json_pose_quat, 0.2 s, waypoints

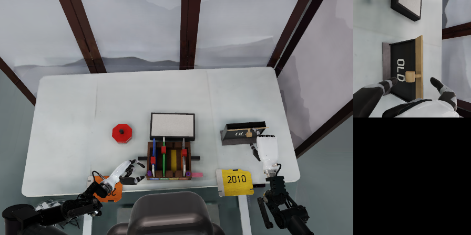R 439 -333 172, 64 39 -66, 70 5 71, 53, tips -33 120 188, -38 187 193, -34 130 137, -57 132 135, -75 133 133. L 325 102 83, 0 -97 -26, 100 0 0, 33, tips 49 125 183, 55 173 190, 48 129 136, 70 131 131, 89 132 128. Camera 1 -12 1275, 43 -2 -90, -1 -100 2
{"right": {"position": [0.439, -0.333, 0.172], "rotation": [0.141, 0.572, 0.710, 0.386], "gripper": 0.053, "thumb": [-0.033, 0.120, 0.188], "index": [-0.038, 0.187, 0.193], "middle": [-0.034, 0.130, 0.137], "ring": [-0.057, 0.132, 0.135], "little": [-0.075, 0.133, 0.133]}, "left": {"position": [0.325, 0.102, 0.083], "rotation": [0.430, 0.561, 0.559, -0.433], "gripper": 0.033, "thumb": [0.049, 0.125, 0.183], "index": [0.055, 0.173, 0.190], "middle": [0.048, 0.129, 0.136], "ring": [0.070, 0.131, 0.131], "little": [0.089, 0.132, 0.128]}}

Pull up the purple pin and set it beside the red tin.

{"right": {"rotation": [0.140, 0.573, 0.710, 0.385]}, "left": {"position": [0.325, 0.092, 0.074], "rotation": [0.428, 0.562, 0.561, -0.432], "gripper": 0.032}}
